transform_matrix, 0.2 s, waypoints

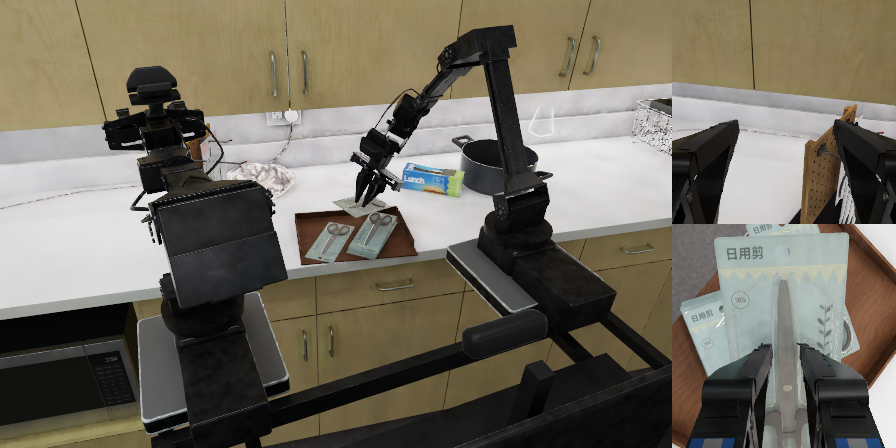R 412 -159 133, 4 47 -88, 86 44 27, 18. L 294 311 466, 100 7 5, 7 -100 -1, 65. Camera -591 313 747, 79 -32 -53, -37 -93 0
right matrix: -0.510 0.859 0.036 0.412 0.766 0.435 0.473 -0.159 0.391 0.268 -0.881 0.133; gripper: 0.018
left matrix: -0.047 0.066 0.997 0.294 -0.008 -0.998 0.066 0.311 0.999 -0.005 0.047 0.466; gripper: 0.065

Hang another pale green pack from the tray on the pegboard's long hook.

right matrix: -0.449 0.892 0.058 0.414 0.743 0.337 0.578 -0.138 0.496 0.303 -0.814 0.149; gripper: 0.013
left matrix: -0.046 0.066 0.997 0.294 -0.009 -0.998 0.066 0.311 0.999 -0.005 0.047 0.466
